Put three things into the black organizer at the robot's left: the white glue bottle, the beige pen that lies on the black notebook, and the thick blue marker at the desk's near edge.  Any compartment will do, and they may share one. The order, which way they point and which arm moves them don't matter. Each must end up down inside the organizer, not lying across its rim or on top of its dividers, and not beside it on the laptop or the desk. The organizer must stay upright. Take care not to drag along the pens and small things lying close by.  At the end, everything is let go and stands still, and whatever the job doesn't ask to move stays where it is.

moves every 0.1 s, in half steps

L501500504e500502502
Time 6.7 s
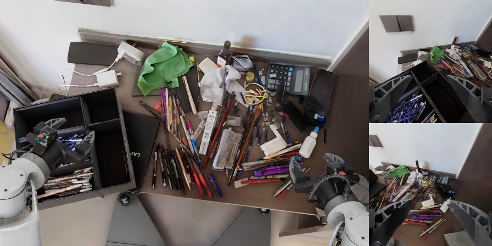C571 R580731310488559580599502514079e555716192 L433731332534557574591499459079e423716209

L506504511501498496500e503504508
L511508525503496492500e508508513
L521514538504494487500e513514523
L529516551506494483500e518518532
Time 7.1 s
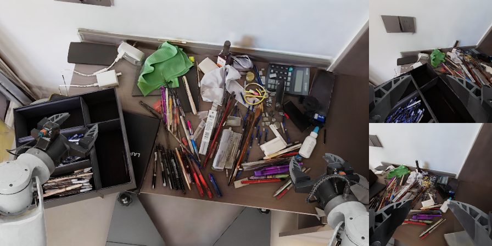C571 R580731310488559580599502514079e555716192 L435733338535553577592494462079e425718212

L540520561505492479500e521520540
L547524570505490477500e524522545
L560528577505490475500e527522553
L571532582501488474500e530520559
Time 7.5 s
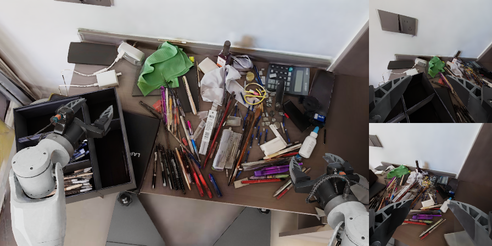C571 R580731310488559580599502514079e555716192 L442737350536546581593483468079e429722220

L584534584498488472500e533518564
L596534584497488474500e535516570
L607538581493488475500e538512574
L619540575489490477500e538508578
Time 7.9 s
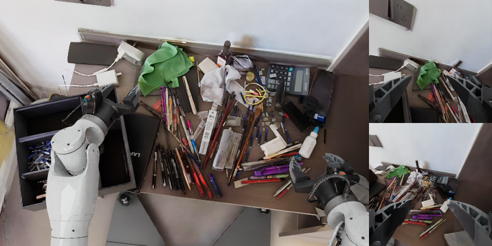C571 R580731310488559580599502514079e555716192 L459744367536541584591464479079e435725233

L626544568486490482500e539502580
L631544558482492486500e541496581
L635546545479494491500e541492579
L629546534477494497500e541486579
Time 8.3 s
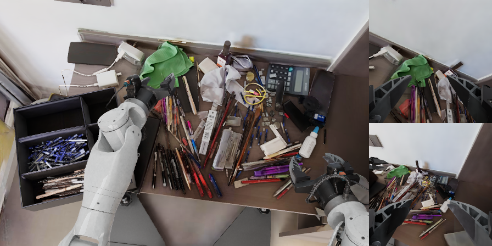C571 R580731310488559580599502514079e555716192 L486755379533550580588453494079e444724250

L620548521476494503500e538482578
L606546508475494509500e538476574
L591544500476494515500e537472570
L574540494476494519500e535470566
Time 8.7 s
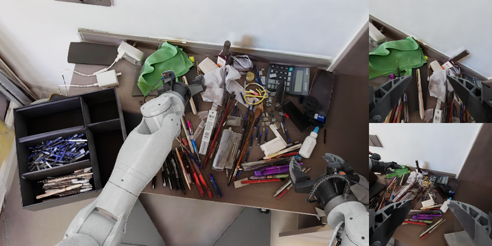C571 R580731310488559580599502514079e555716192 L505766380524566571591459508079e451719264

L553538489479494523500e532468560
L531530488481494525500e529468553
L514524486483492526500e526468547
L502516488487490526500e524468541
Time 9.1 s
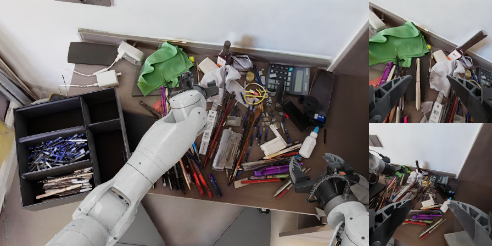C571 R580731310488559580599502514079e555716192 L510773377507579561595477519079e457713274

L494510489489492526500e521472536
L487506492491494523500e518474530
L485500496494494519500e515478522
L487500496496494515500e510484517
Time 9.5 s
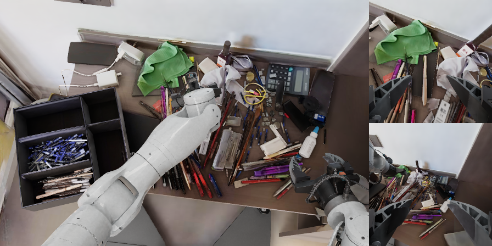C571 R580731310488559580599502514079e555716192 L507774375493582557597491524079e460709279

L494498497497496508500e507490509
Le502496504
hold
hold
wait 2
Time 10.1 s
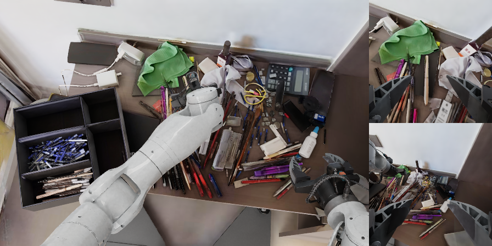C571 R580731310488559580599502514079e555716192 L507774374489582555596495526079e461708281

L496514502500500500460
L490528503500498500460
L488534502500498500461
L494528501500500500481
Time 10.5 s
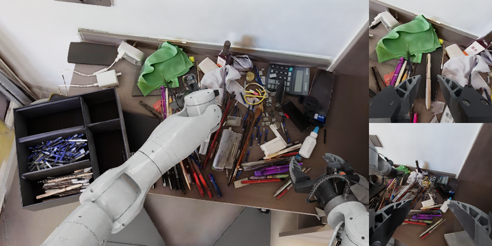C571 R580731310488559580599502514079e555716192 L505779375489583555596495527032e461707281

L498522500500500500492
L500512502
L500508502
L500508502
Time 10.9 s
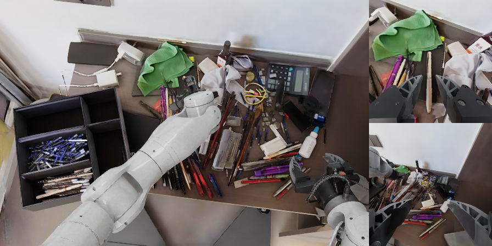C571 R580731310488559580599502514079e555716192 L505782375489583555596495527028e462707281

L500510500
L502510500
L502510502
L502510502
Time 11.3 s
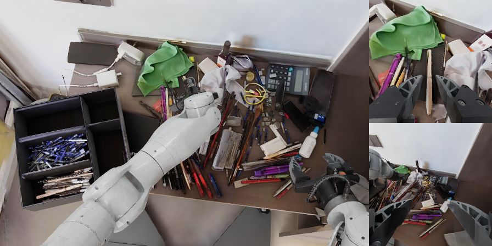C571 R580731310488559580599502514079e555716192 L505784375489583555596495527028e463707281

L500508502
hold
hold
hold
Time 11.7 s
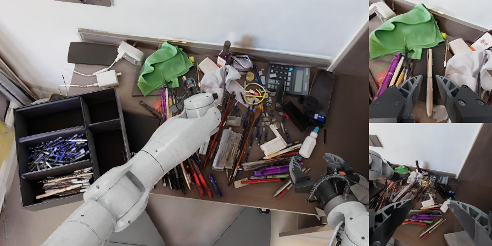C571 R580731310488559580599502514079e555716192 L505785375489583555596495527028e464706282

hold
hold
L500500500502500500472
L500500500500500500472
L500502498500500500486
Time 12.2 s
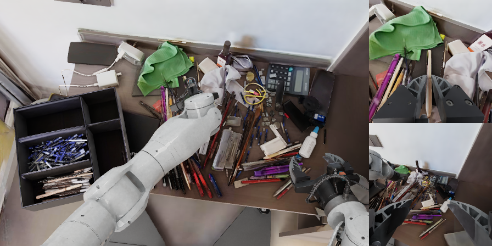C571 R580731310488559580599502514079e555716192 L505784375489582556596494527009e464706282

L498504496500500500492
L498502496500500500492
L496502499498500500492
L496478499
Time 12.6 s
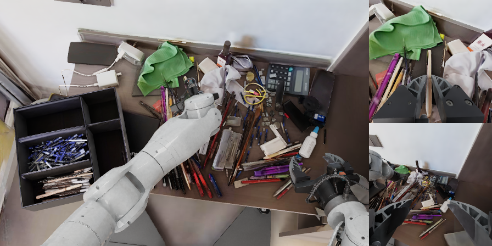C571 R580731310488559580599502514079e555716192 L505784375489582556596495527009e463707281

L496454499
L500424502
L500410500
L486402488501500496492
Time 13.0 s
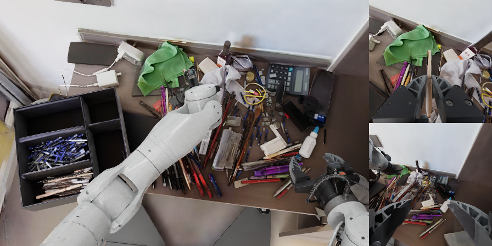C571 R580731310488559580599502514079e555716192 L505768375489583555596495527009e459709280

L470404472499502494492
L455432462497502494492
L454452460499502494492
L450466454
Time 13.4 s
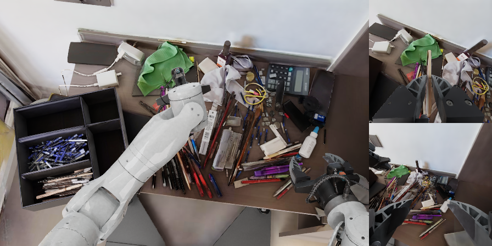C571 R580731310488559580599502514079e555716192 L497755367492583555596493525009e450714274

L447476452499500496492
L445484451499500494492e470532439
L441490449e471530435
L443496447498500496492
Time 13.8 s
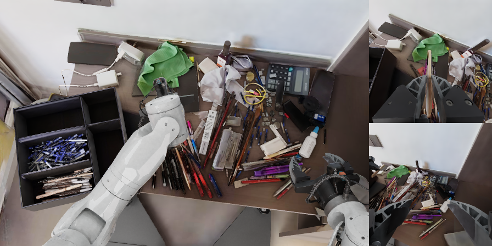C571 R580731310488559580599502514079e555716192 L487751358495584554596490525009e443720264

L443500447
L439502447498500498493
L441502447
L439502447498500498493
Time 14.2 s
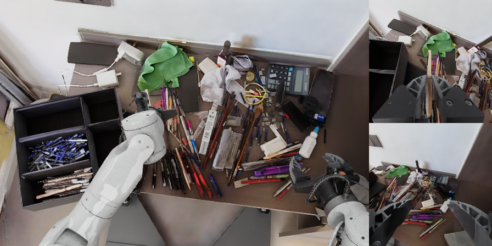C571 R580731310488559580599502514079e555716192 L476751347497584554596489524009e433722254

L441504447
L439504447500502498493
L441504447
L441502447498500498493
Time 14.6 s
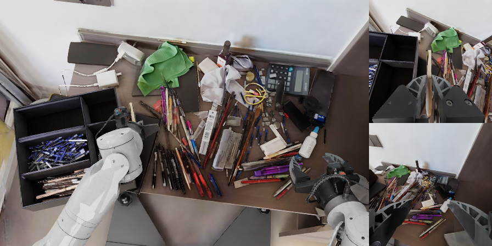C571 R580731310488559580599502514079e555716192 L465751337499585553596487523009e422722242

L443502447
L441502447498500498493e428472443
L445504449e427466449
L459500467
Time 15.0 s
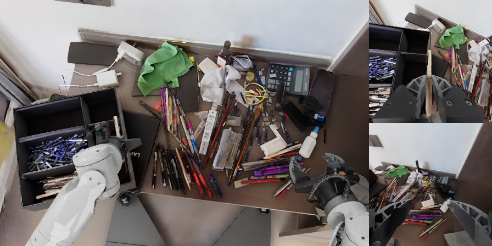C571 R580731310488559580599502514079e555716192 L455752328500585552596486523009e411717232

L470500472500502500493
L471500476
L468502474
L475502479
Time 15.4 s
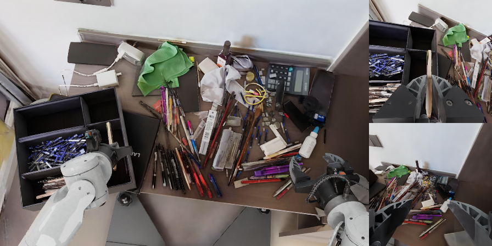C571 R580731310488559580599502514079e555716192 L450752323501585552596485522009e405714227

L480502482e472478484
L482500486498500500493e474480489
L486500488
L489498491
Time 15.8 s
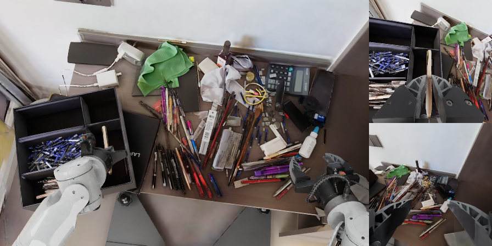C571 R580731310488559580599502514079e555716192 L447752321501586552596485522009e402711224

L489500491
L489500491
L489500491
L491500493
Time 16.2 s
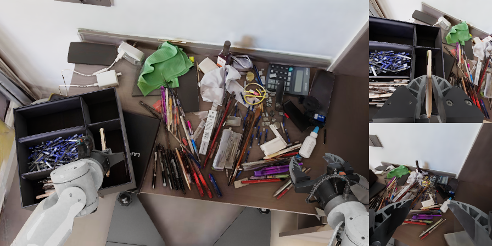C571 R580731310488559580599502514079e555716192 L446752320501586552596485522009e401709222

L494500497
L496498499
hold
hold
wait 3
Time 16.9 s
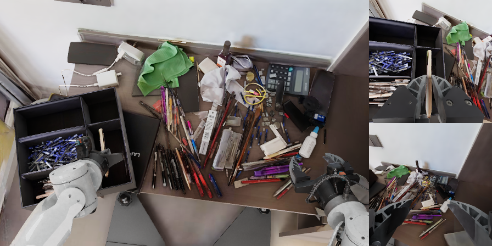C571 R580731310488559580599502514079e555716192 L445752319501586552596485522009e400709222

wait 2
L504528499494500503493
L508554501489500507493
L508568501489500509493
L506566501491502507493
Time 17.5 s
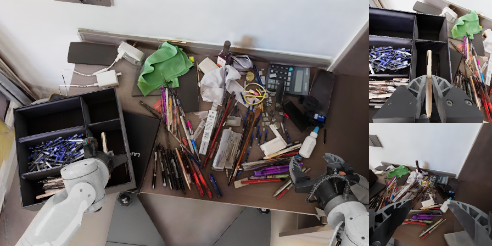C571 R580731310488559580599502514079e555716192 L445762319496588546597492523008e403711225

L506540499494500503493
L504534499496500502493
L504538501497500504493
L504544499495500505493
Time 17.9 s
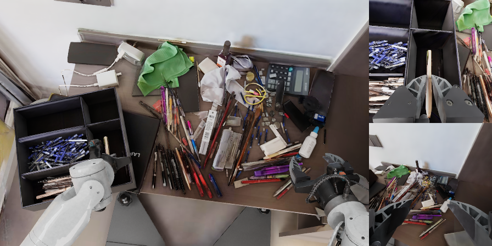C571 R580731310488559580599502514079e555716192 L445770319493590543597496523008e404713226

L506524501
L504518501498500500493
L504520501498500500493
L502522502
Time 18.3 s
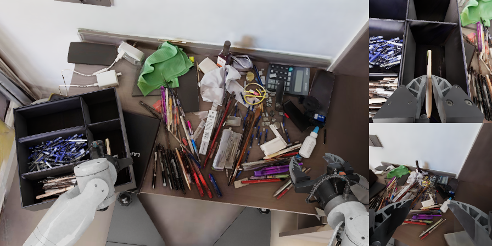C571 R580731310488559580599502514079e555716192 L445774319492591542597497523008e405714227

L504516501498500500493
L504512501
L504512501498500502493
L502512502
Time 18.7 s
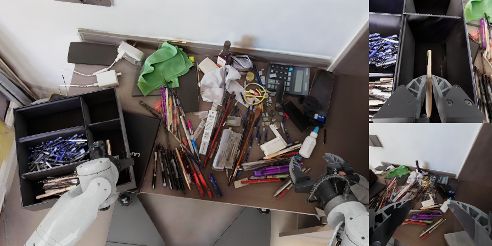C571 R580731310488559580599502514079e555716192 L445777319491591540597499524008e406714228

L504510501
L504510501498502500493e514508498
L504508501e514508496
L502502504
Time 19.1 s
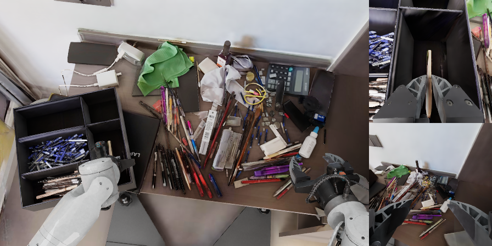C571 R580731310488559580599502514079e555716192 L446778319491591539597500523008e408715228

hold
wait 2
L502500502502500500514
L500500502500500500514
L502502498500500500511
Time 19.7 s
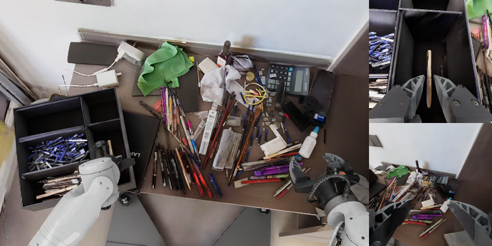C571 R580731310488559580599502514079e555716192 L446778319491591540597500523020e408715228

L500502498
L502500500
hold
hold
L502458498497500492500
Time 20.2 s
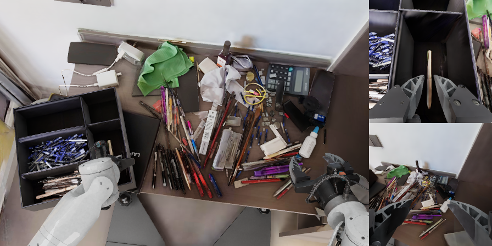C571 R580731310488559580599502514079e555716192 L446778319491591540597500523021e408715228

L504416498494500487500
L507390507498498482500
L517390506499498480500e468484530
L535396506501500478500e450472547
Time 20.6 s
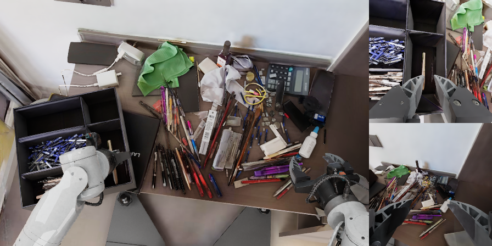C571 R580731310488559580599502514079e555716192 L450758318505594535596486524021e404713231

L545402502503502479500
L558408498503502477500
L562412498503502477500e444450566
L536448501502502488500e465466543
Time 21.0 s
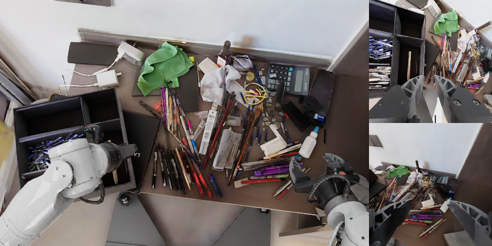C571 R580731310488559580599502514079e555716192 L460742317519592535593472524021e395706241

L510480503
hold
hold
hold
L506504499e502502504
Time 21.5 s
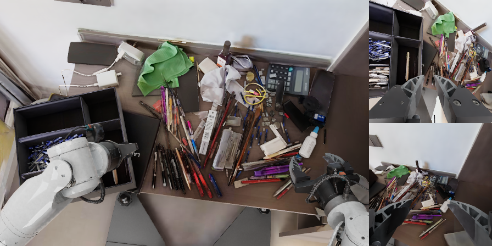C571 R580731310488559580599502514079e555716192 L462740317521591536593470523021e394705244

L522514497493498495500e509508509
L544526494486496488500e518516518
L565536489482496484500e530522526
L589542484477496481500e539526537
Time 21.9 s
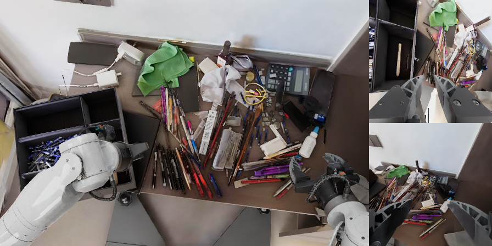C571 R580731310488559580599502514079e555716192 L471745315527592527589465529021e398708248

L608546478473498479500e549528548
L623548472469500482500e556526559
L633548465468500486500e565522568
L636546458471504492500e570514576
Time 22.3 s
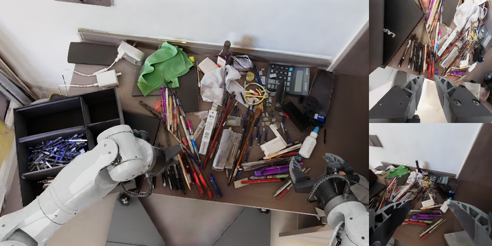C571 R580731310488559580599502514079e555716192 L496755309538592507584462538021e409712259

L631546453471506498500e575506579
L620546448474508505500e579496582
L602548450482508514500e579486582
L581550459488508520500e579476578
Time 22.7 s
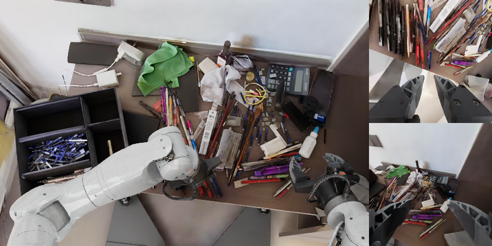C571 R580731310488559580599502514079e555716192 L519764299534594490587473541021e425711275

L559552470495506525500e576468575
L536552485502504530500e573462567
L518550500506502531500e568458560
L502546516512500529500e559458551
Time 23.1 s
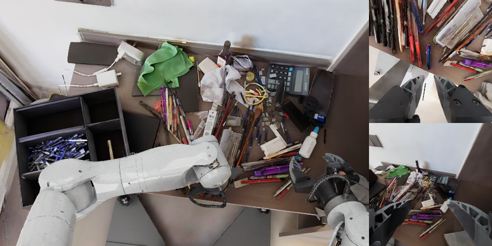C571 R580731310488559580599502514079e555716192 L526774296515598490591490540021e439705287

L492538529516498526500e548460540
L488528532515498522500e540466531
L490518530512498517500e531472522
L490512519507500509500e518482514
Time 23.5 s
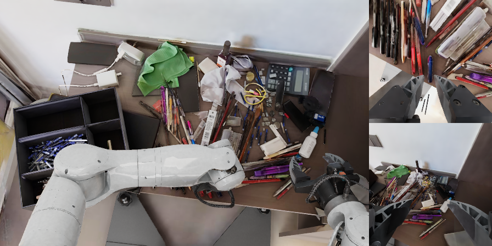C571 R580731310488559580599502514079e555716192 L524779301501600499591499541021e446698293

L497504508e507492505
L501502504
hold
hold
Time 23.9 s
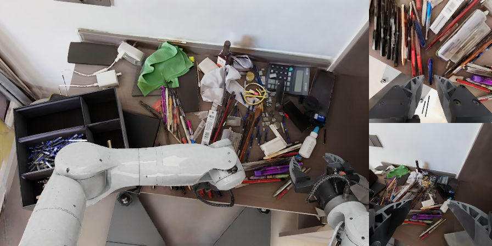C571 R580731310488559580599502514079e555716192 L523779302500600500591500541021e446698294

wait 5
L501508508500500500506
L502518516500502500506
L500526512
L499526504e511488509
